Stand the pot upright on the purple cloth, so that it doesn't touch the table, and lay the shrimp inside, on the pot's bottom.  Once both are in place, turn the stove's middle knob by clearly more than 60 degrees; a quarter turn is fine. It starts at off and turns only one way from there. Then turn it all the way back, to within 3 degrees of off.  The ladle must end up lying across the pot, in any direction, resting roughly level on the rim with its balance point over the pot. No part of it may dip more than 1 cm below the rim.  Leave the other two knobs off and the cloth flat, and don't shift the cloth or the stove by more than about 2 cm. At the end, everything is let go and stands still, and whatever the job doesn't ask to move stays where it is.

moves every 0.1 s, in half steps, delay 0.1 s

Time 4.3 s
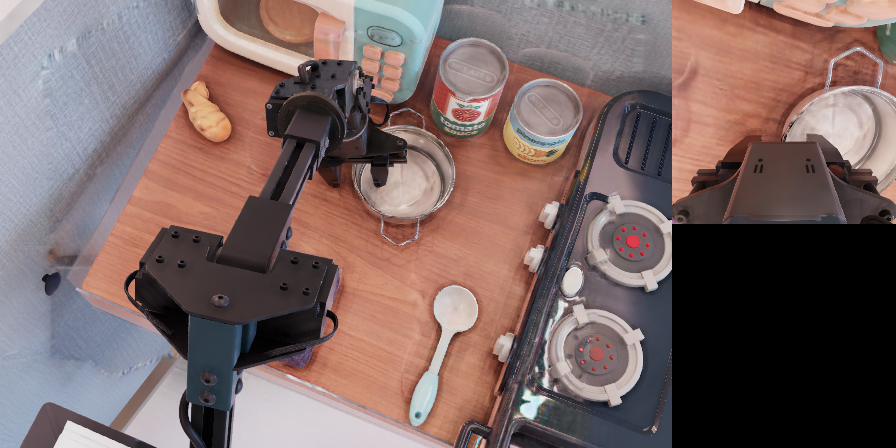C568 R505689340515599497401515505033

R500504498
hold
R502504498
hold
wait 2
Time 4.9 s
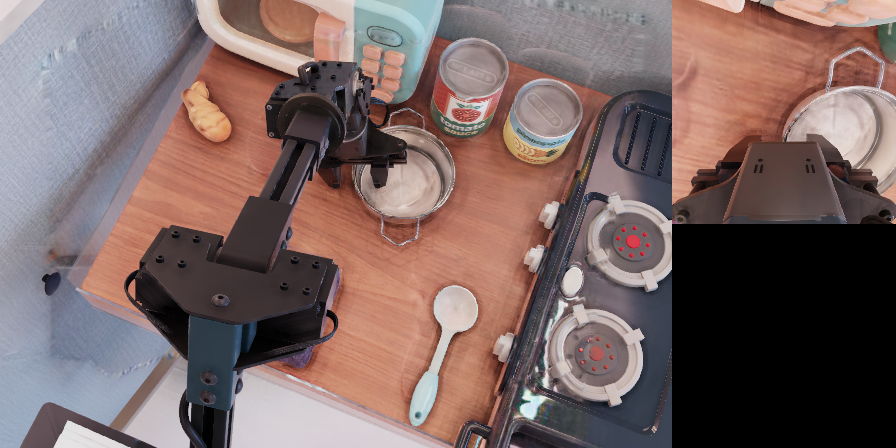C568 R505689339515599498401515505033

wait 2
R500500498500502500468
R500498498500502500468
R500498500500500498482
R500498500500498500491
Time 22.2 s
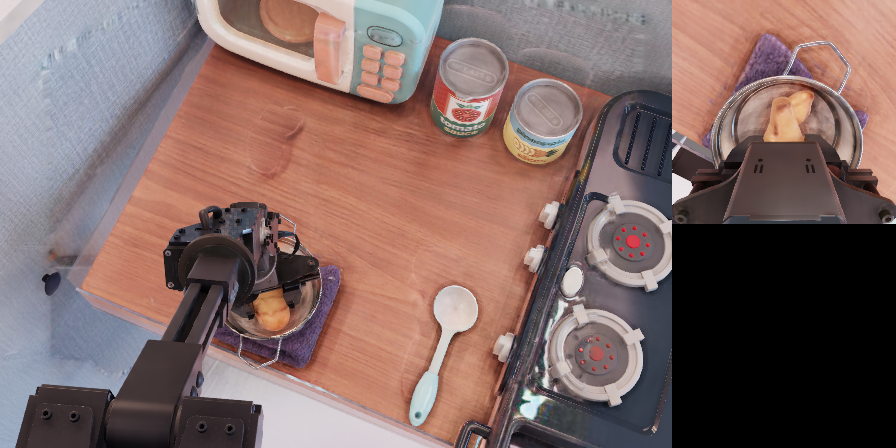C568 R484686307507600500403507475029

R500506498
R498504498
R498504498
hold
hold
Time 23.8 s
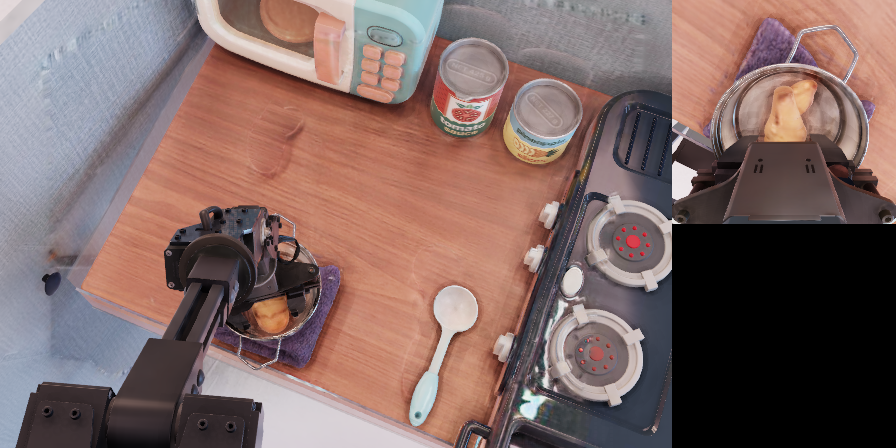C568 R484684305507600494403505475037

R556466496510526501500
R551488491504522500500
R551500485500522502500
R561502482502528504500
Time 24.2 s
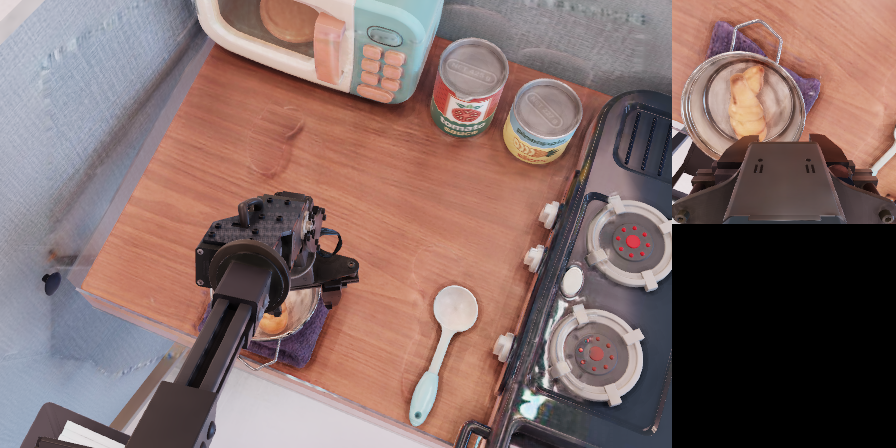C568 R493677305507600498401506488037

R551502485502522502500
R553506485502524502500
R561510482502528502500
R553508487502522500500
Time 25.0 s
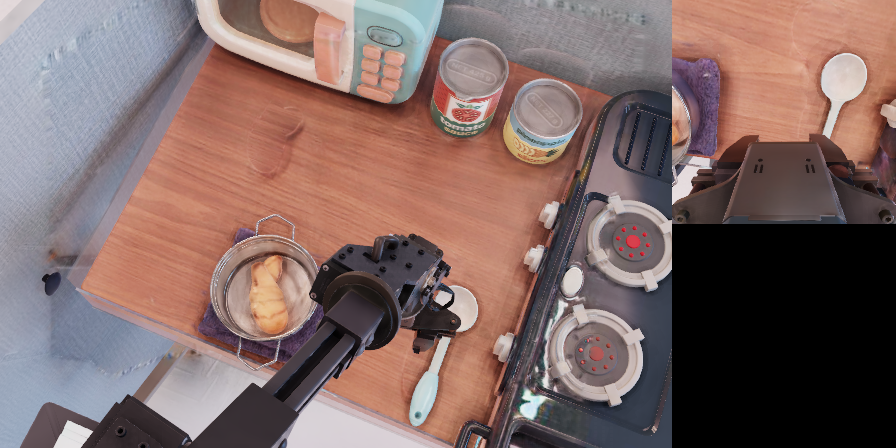C568 R513680298503600498402503521037

R524508498502510500500
R526512498502510500500
R526512498502510500500
R522510497502508500500
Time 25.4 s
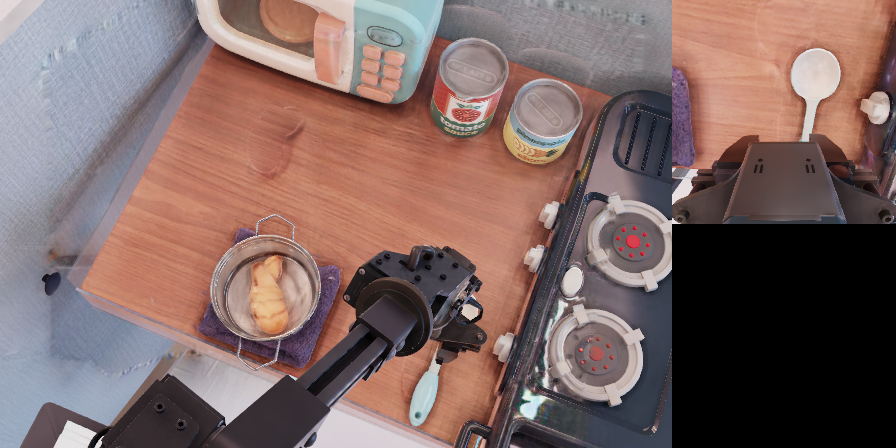C568 R518682296502600498404502528037

R518508499
R518508501502504500500
R518506501502506500500
R516506501502506500500
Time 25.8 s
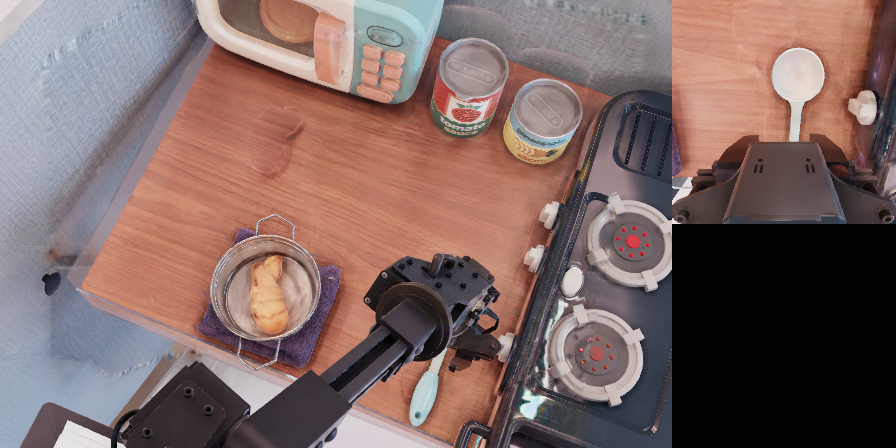C568 R521684295501600498406502533037

R514506501
R512502501
R508500503
R506498504
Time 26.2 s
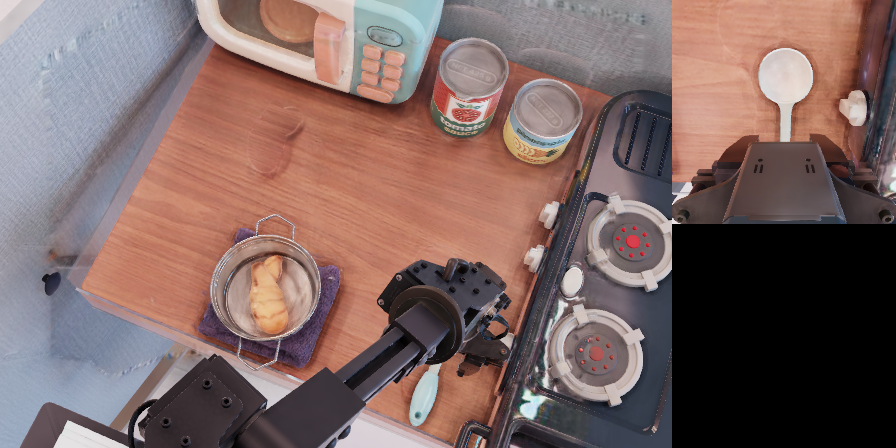C568 R523685295501600498406501534037

R504500506
R504500504
R504498502
hold
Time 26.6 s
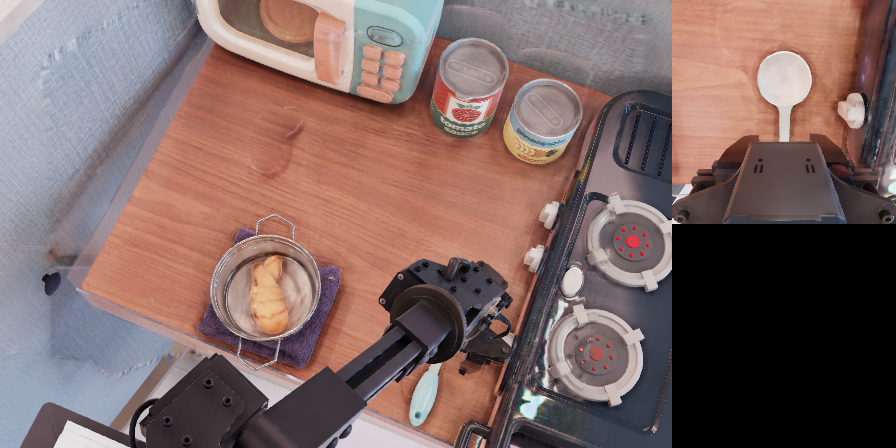C568 R523685295501600498406502534037

hold
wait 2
R498512500500502500491
R496520500500502500491
R494522498498502502495
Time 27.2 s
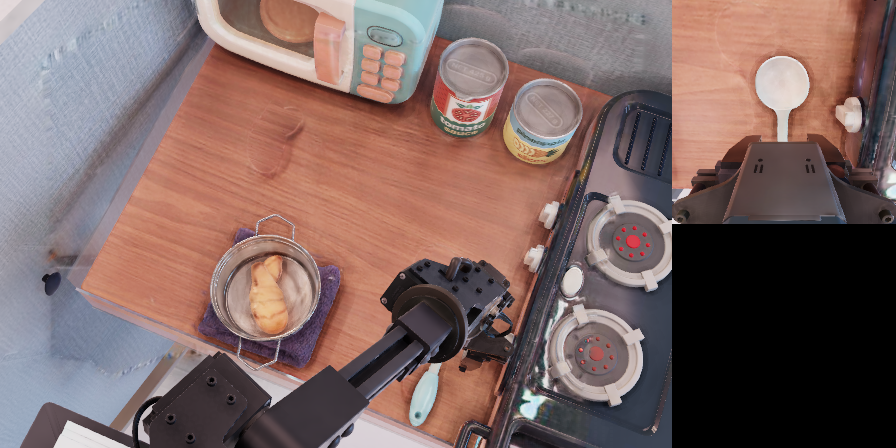C568 R524685296502600499406502534031

R494520496
R494514496
R494512496
R492514495
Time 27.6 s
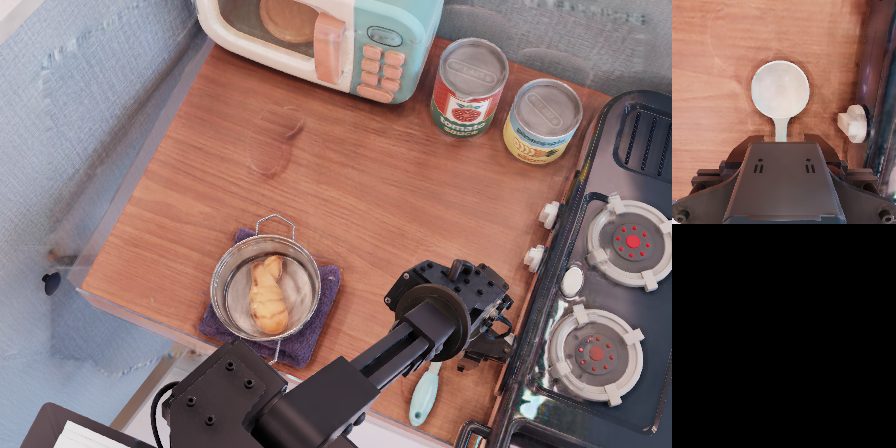C568 R524688296502600500406502534029

R490518495
R490518495
R492512495
R494506496
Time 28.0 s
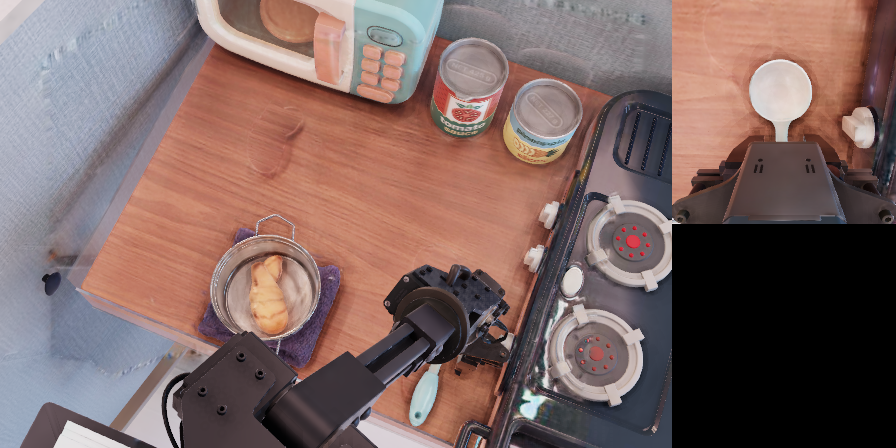C568 R524691296502600500406502534029

R494502496
R494502496
R494502496
R494502496
R496502500
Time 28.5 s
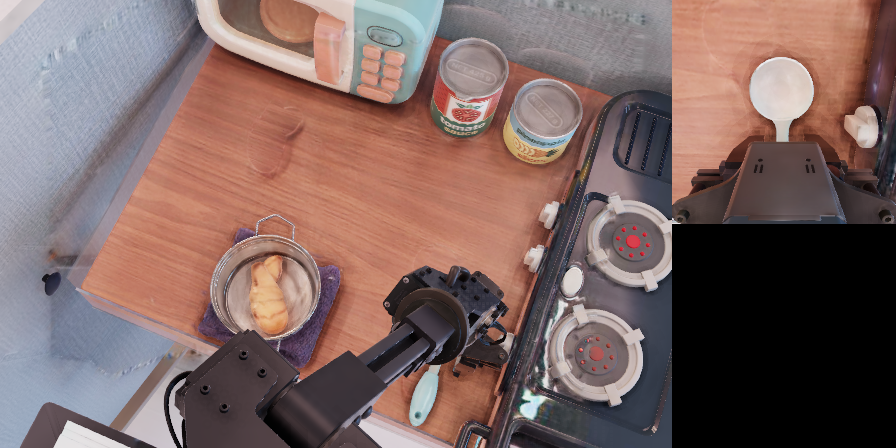C568 R523691295502600499406502534029

hold
hold
R498500500500500502472
R498498500500502502472
R500498498498500500485
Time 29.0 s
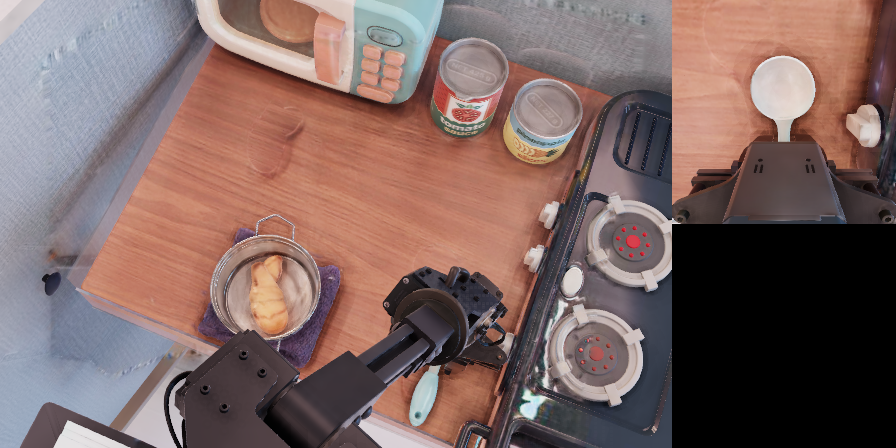C568 R523691295501600499406501535008

R500500500500500500493
R500500500500500500493
R500498498498500500493
R500500500
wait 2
R502454500500498498493
R506408502
R479412513500484496493
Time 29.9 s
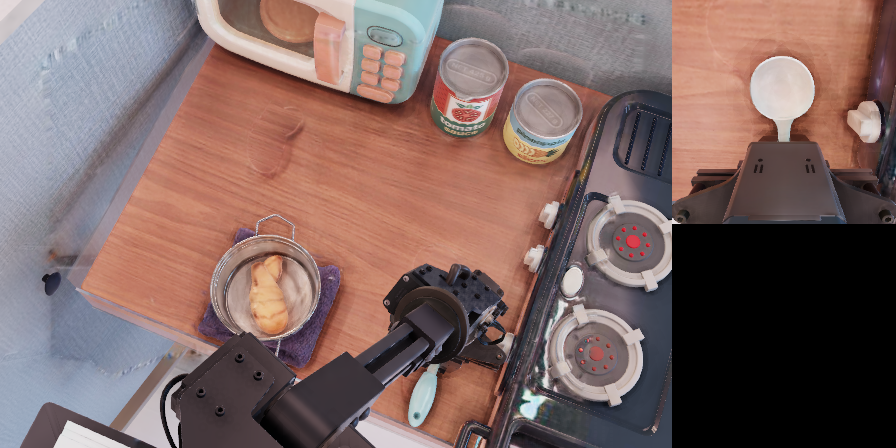C568 R522688295498600497406499535008

R454434527505470490493
R438458532503466492493
R432474532502466496493
R447486521500474498493
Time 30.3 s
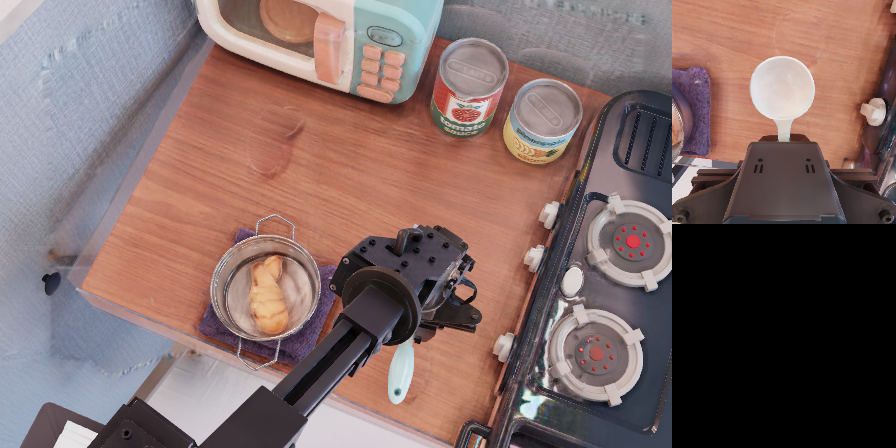C568 R512675300502600499401503517008

R445490518498474498493
R436490522498472496493
R445492520500476496493
R443494520500474498493
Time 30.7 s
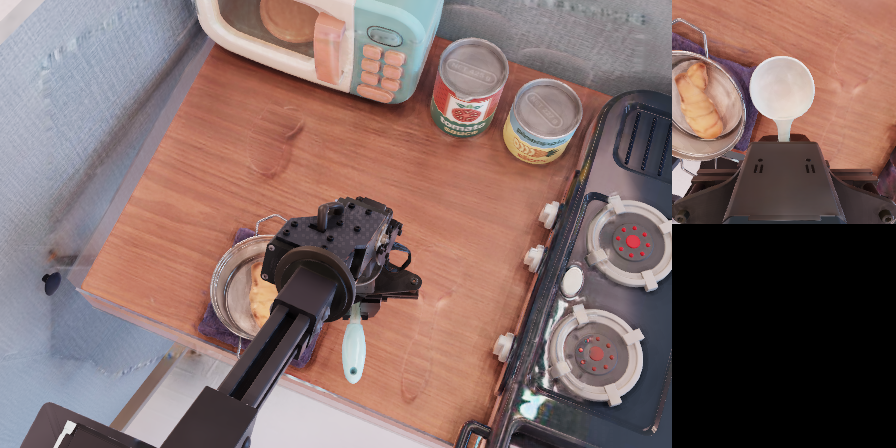C568 R501674304504600498400504500008

R443496518498474498493
R447498519500476496493
R467498512500486498493
R475500510500490498493
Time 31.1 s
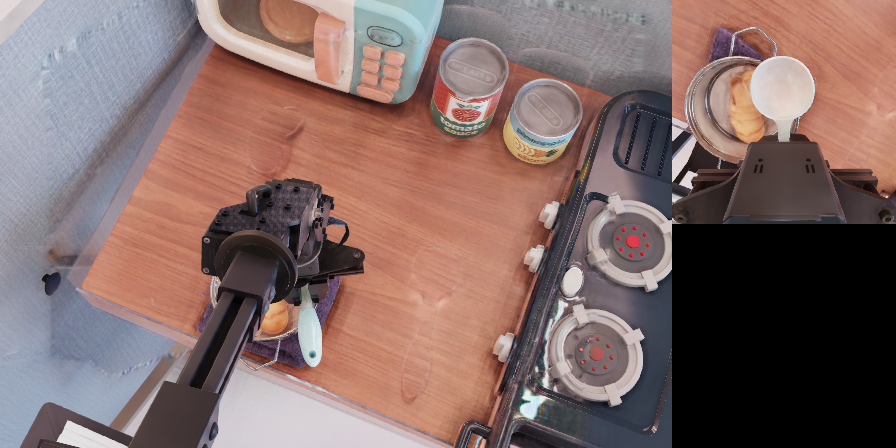C568 R492674306505600498401505487008

R477504511502490498493
R475506510500488498493
R479504509500490498493
R481502509502492498493
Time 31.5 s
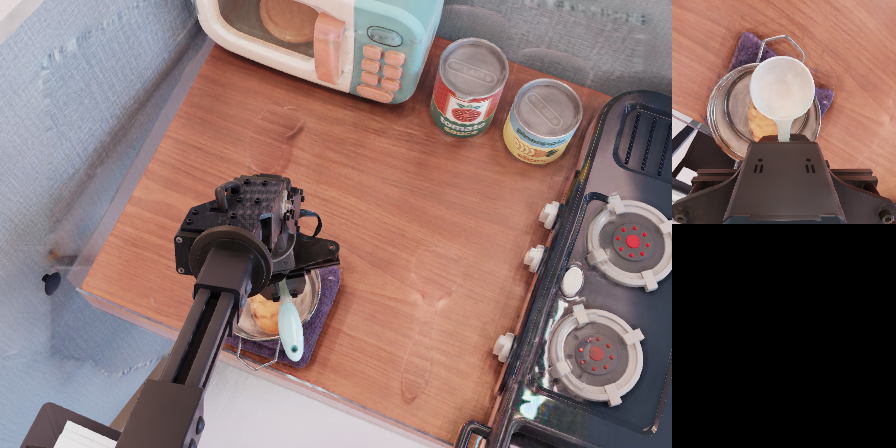C568 R487674307506600498402505481008

R485504509502494498493
R485504509502494498493
R485504509502494498493
R487504511502494498493
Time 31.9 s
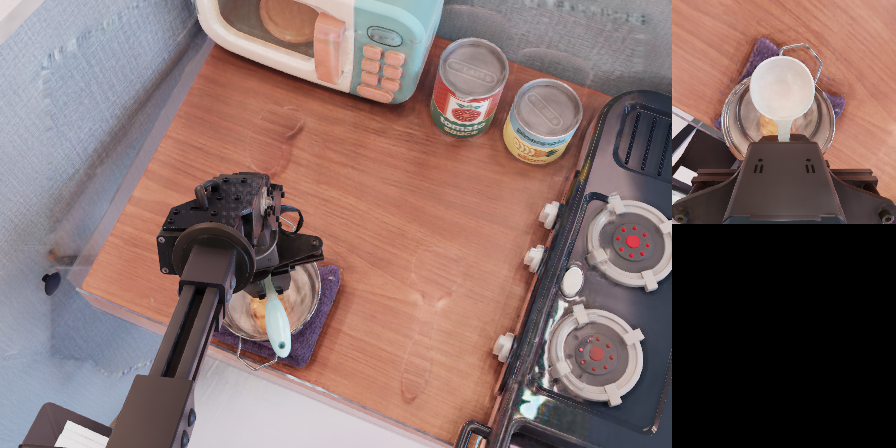C568 R484675308506600498403506477008

R493502508
R498500506
R499498508
R499498508
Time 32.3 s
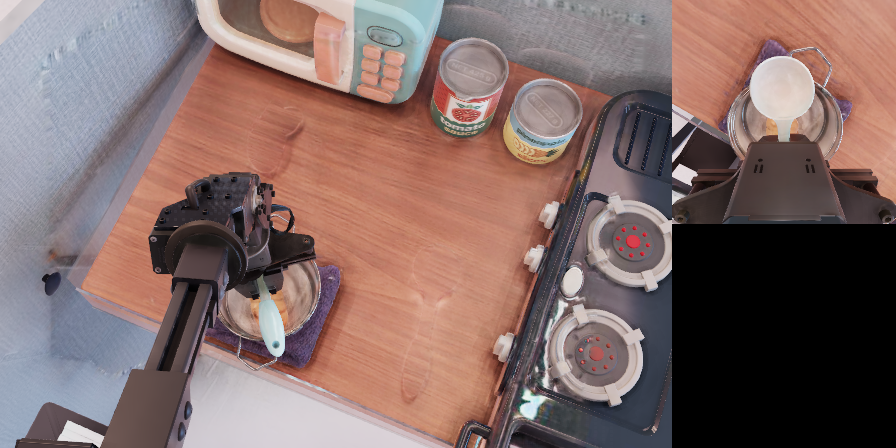C568 R483676309507600498403506476008

R500496506
R500496506
R500498504
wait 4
R500508500
R500512500498500500493
R500516496
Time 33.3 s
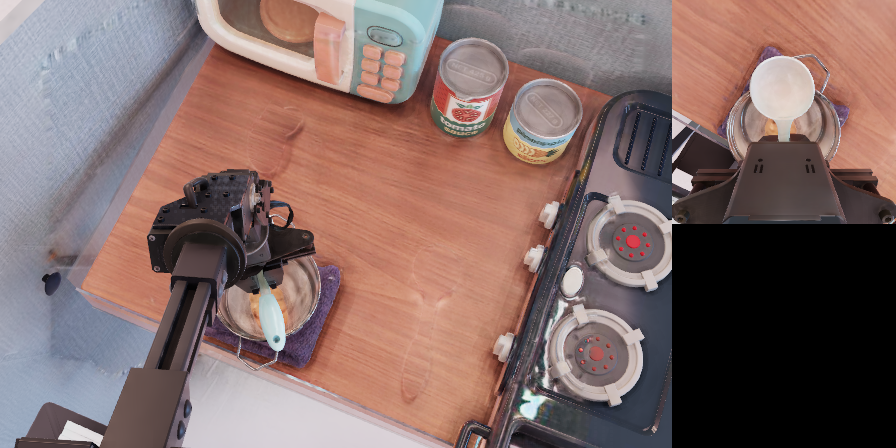C568 R483676310507600499403507475008

R500514496
R500514494
R500516494
R500514494
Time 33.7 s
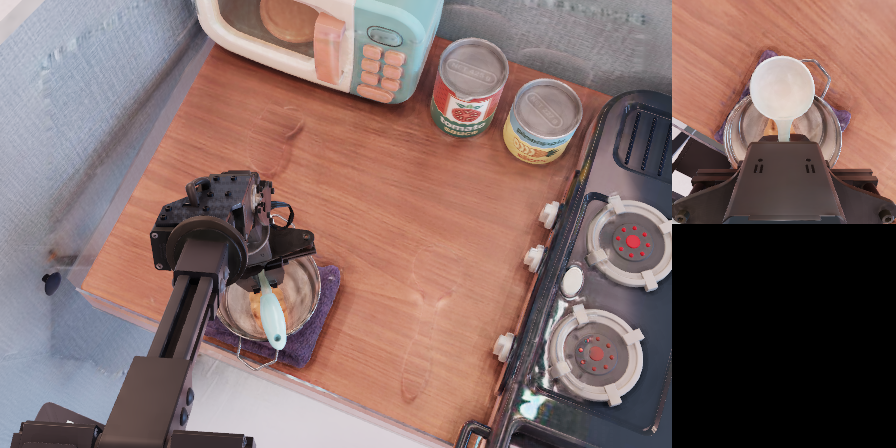C568 R483678311508600500403507475008

R501510490
R501506492
R498504494
R501504492
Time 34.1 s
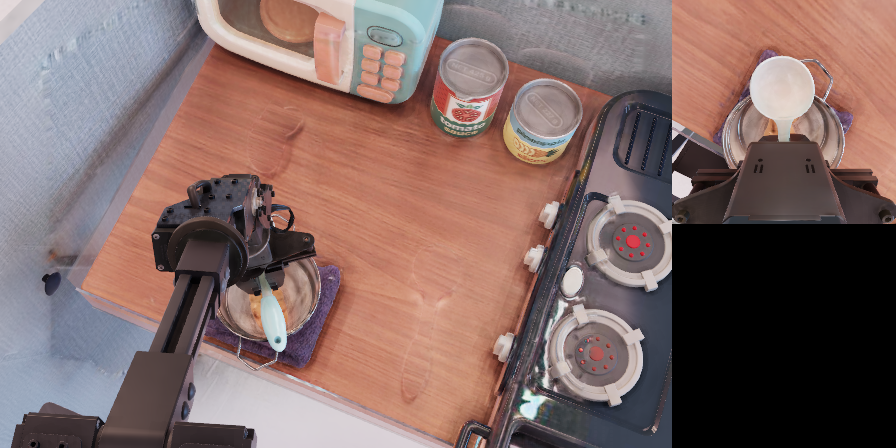C568 R483679310507600500403507475008

R500504494
R500504494
hold
hold
R500500498498498500528
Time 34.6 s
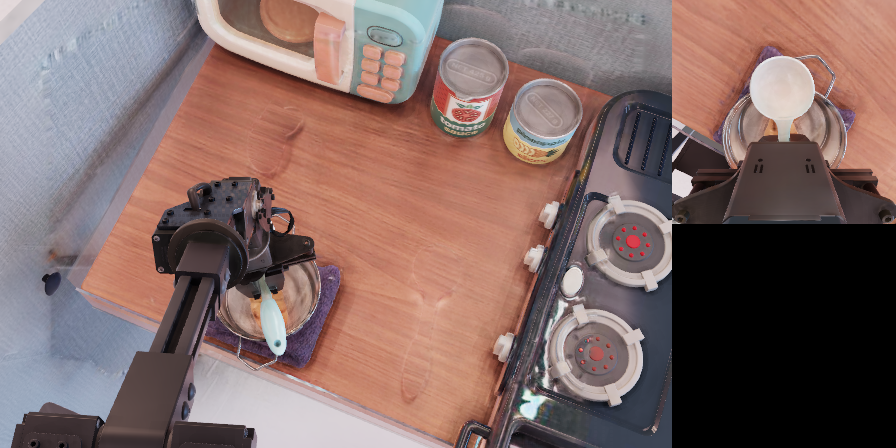C568 R483680310507600499403507475008

R500498500500500502528
R500498500500500502520
hold
hold
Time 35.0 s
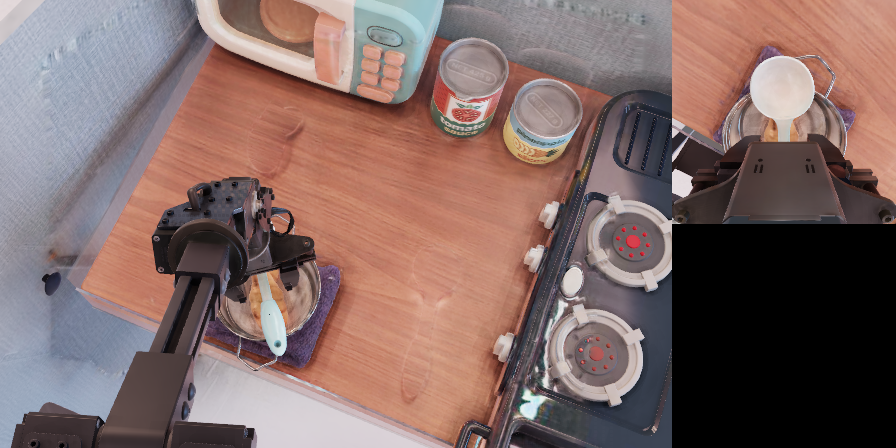C568 R483680310507600499403507475034

hold
R498468502
R498438504502500502500
R521450509496488506500
R543468517487476507500
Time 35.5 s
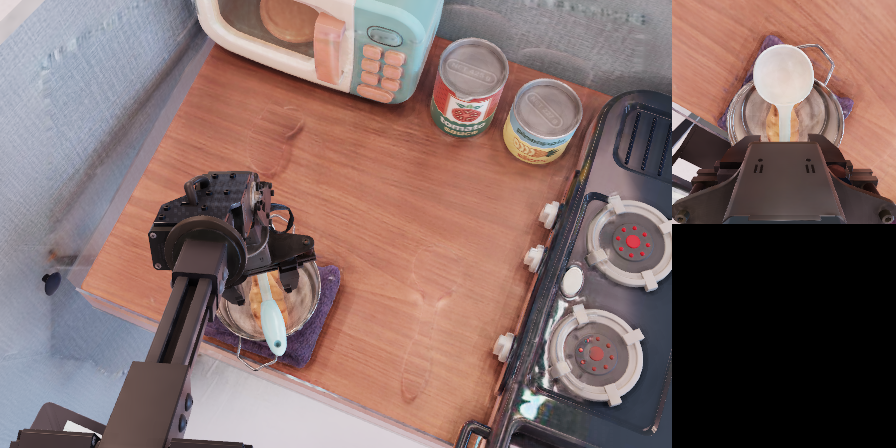C568 R483675308507600495404505472034

R555490516482478507500
R559502514480478507500
R559510512478476507500
R561512512478476507500
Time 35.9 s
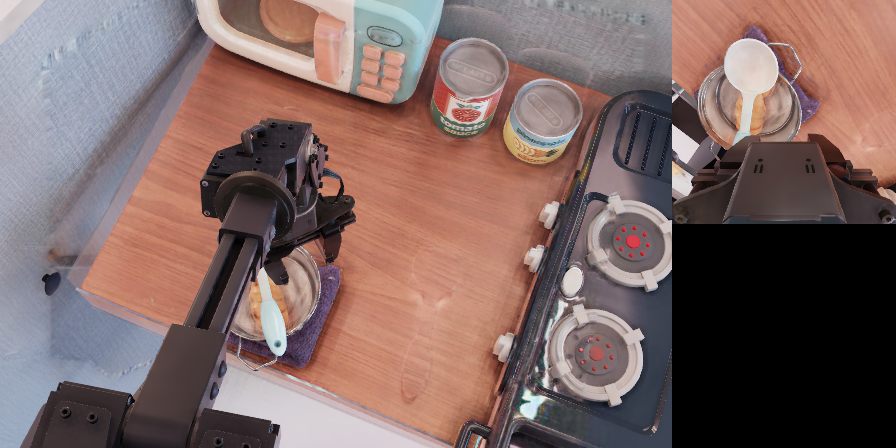C568 R494672312504598483413495451034

R559512512477476509500
R559512512478474507500
R561512510478474507500
R559514510478474507500
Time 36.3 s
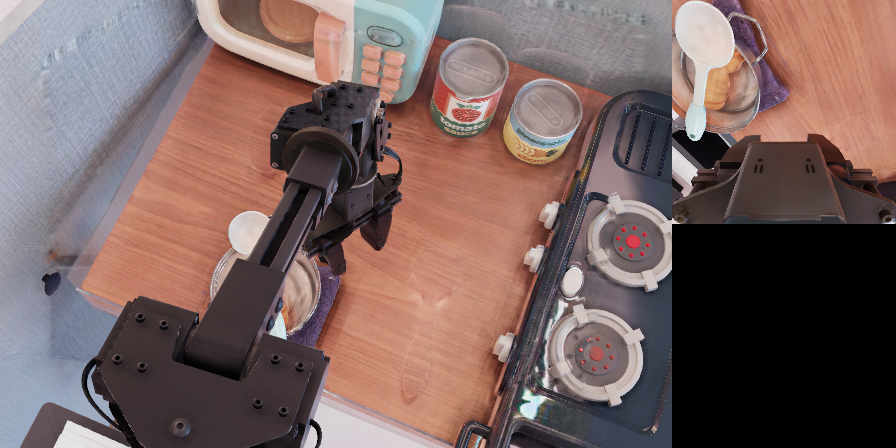C568 R504674314503595470424482438034

R561516510478476507500
R559518510478474507500
R560518508478474507500
R560518508478474507500
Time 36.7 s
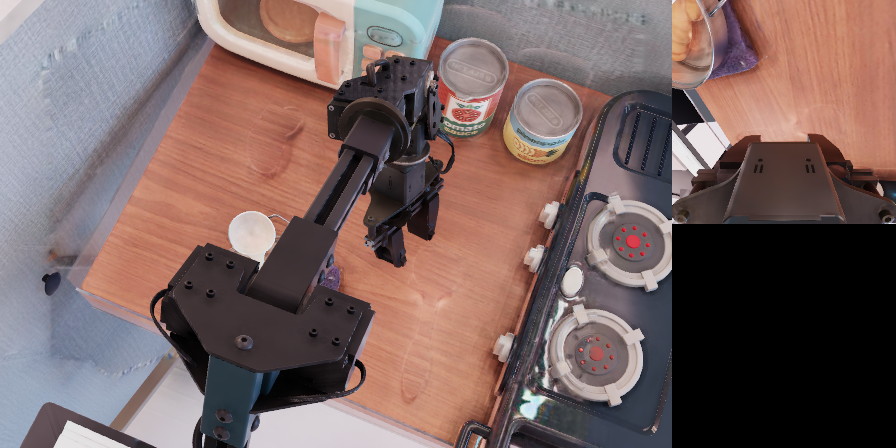C568 R517677316507589454441466427034

R560520508478474507500
R560520508478476507500
R556522504478476507500
R546520503482480505500
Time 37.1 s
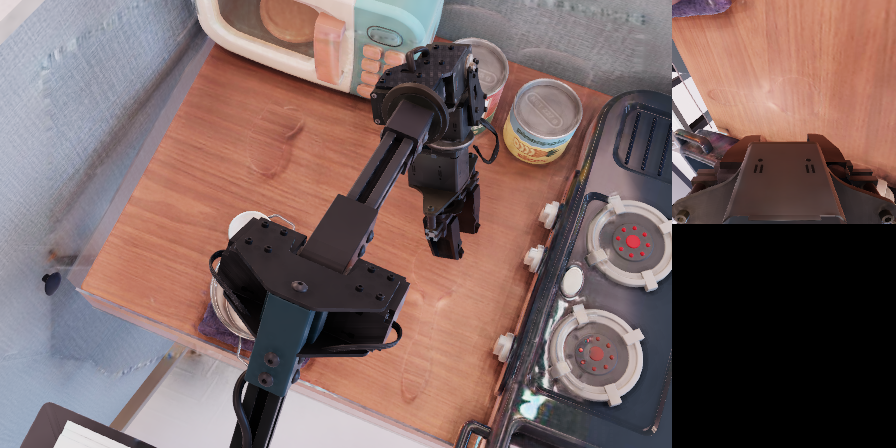C568 R527680317513582444456454423034

R536516500486484505500
R528514500490490503500
R524514498492492501500
R522510497494494502500
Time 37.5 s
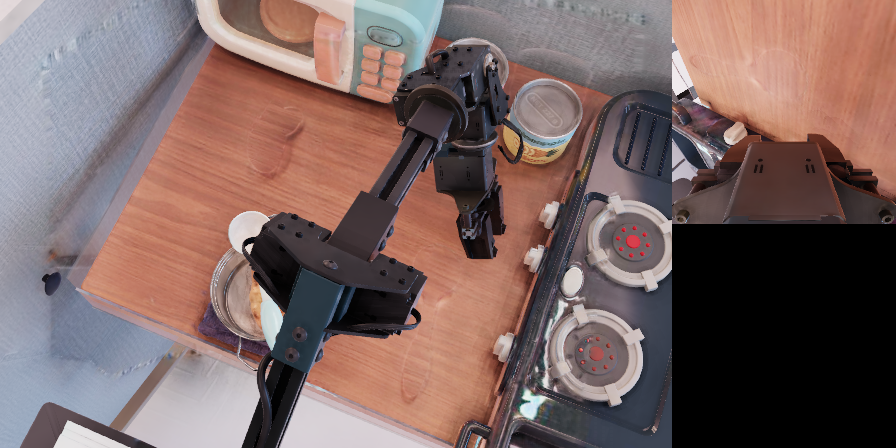C568 R534683317517577438466446423034

R518508499496496502500
R516506499496496502500
R514506497496496502500
R514508497496496502500
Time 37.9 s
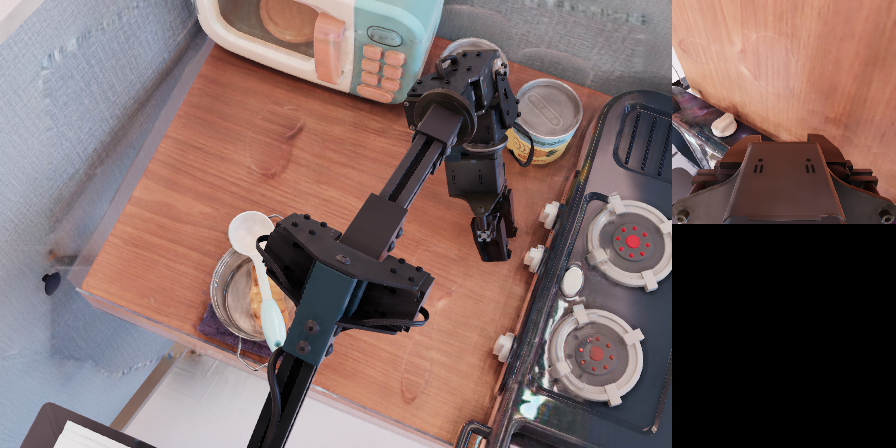C568 R537685317519575437470443423034

R514506497496496502500
R510502499
R506498498
R504498498
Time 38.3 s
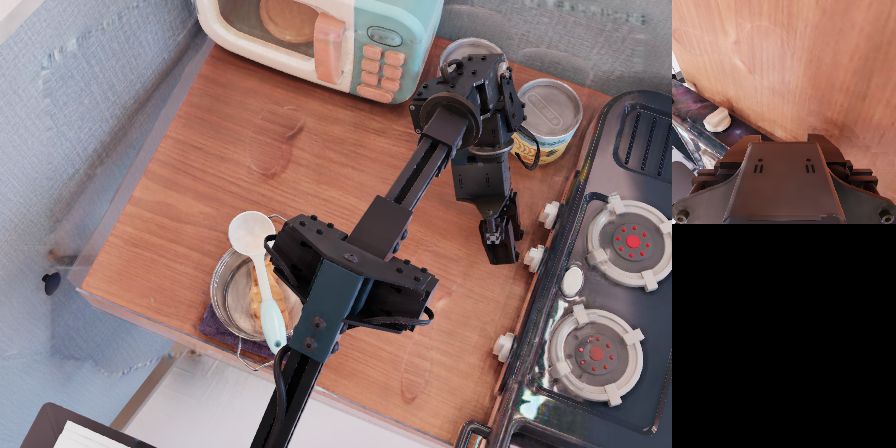C568 R539686317520574436472441424034

hold
R504498498
R502498498
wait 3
R508504501
R512508499500498500500
R514510497
R512508497502500498500
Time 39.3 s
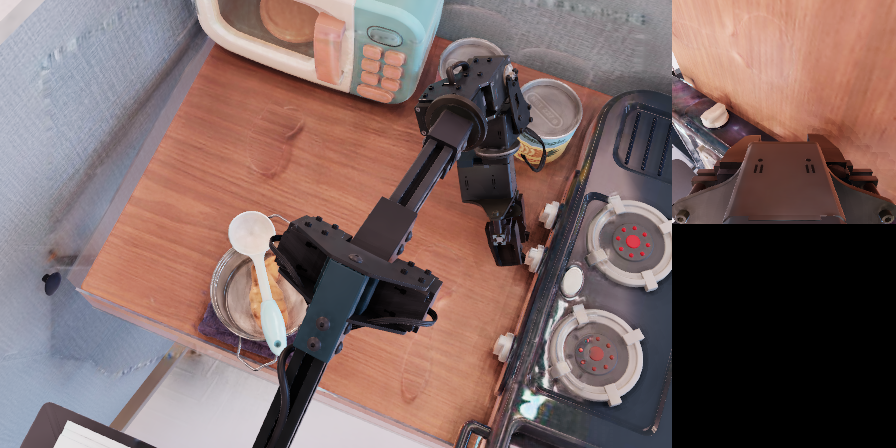C568 R540687317520574435473441424034

R512504499
R516502499
R514502499
R508502499
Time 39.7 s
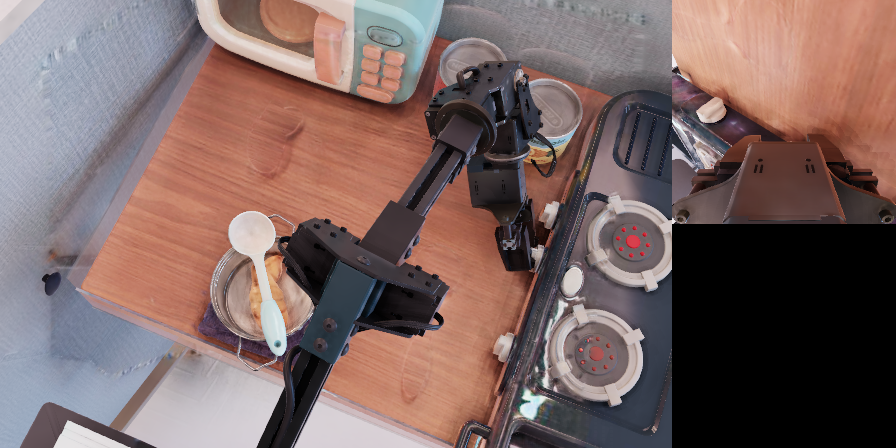C568 R543687315520573435472440425034

R502504502
R502504502
R500502502
hold
